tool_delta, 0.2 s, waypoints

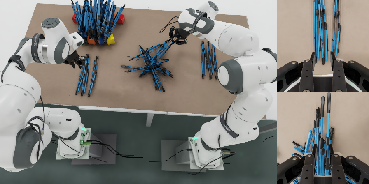R 214 1005 759, -45 89 7, 72 41 -55, 25. L -339 926 533, 0 100 0, 100 0 -8, 34. Camera 1097, 0 93 38, 100 0 0

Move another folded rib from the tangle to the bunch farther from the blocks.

R494479453498501499476 L500500499500500500499
